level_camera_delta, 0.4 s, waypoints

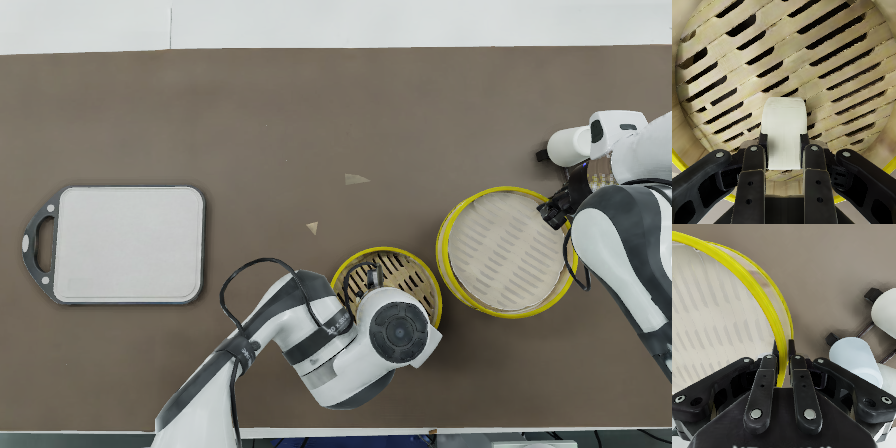R 350 739 103, -9 99 -10, 69 13 71, 12. L 61 843 -70, -1 100 0, 10 1 -100, 26. Camera 896, -2 99 10, 100 2 0

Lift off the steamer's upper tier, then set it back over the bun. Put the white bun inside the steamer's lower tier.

R500500500500500500488 L507507505499499499526
